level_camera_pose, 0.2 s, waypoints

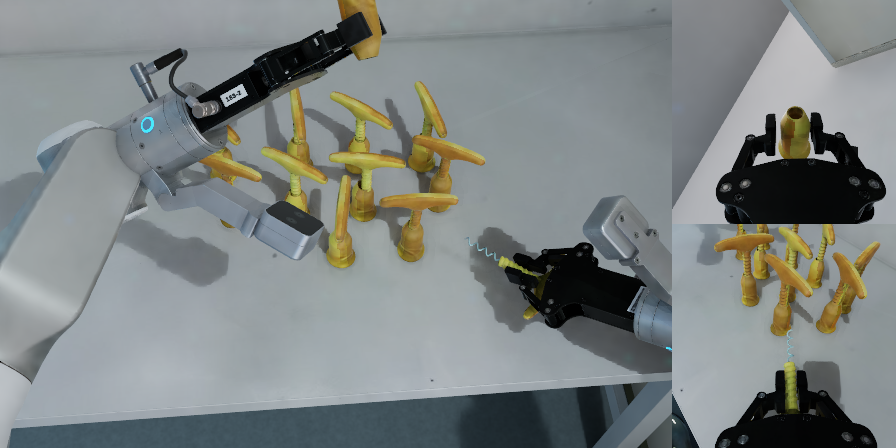R 199 791 430, -72 44 54, 56 -11 82, 10. L 19 456 438, 83 -54 13, 32 66 68, 29. Camera 870, 1 85 52, 100 -1 0
R550698357428544554556489582010 L505614359583446513532566568029

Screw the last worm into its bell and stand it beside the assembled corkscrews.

R537676350450525583574462556000 L505614360583446513532566569000
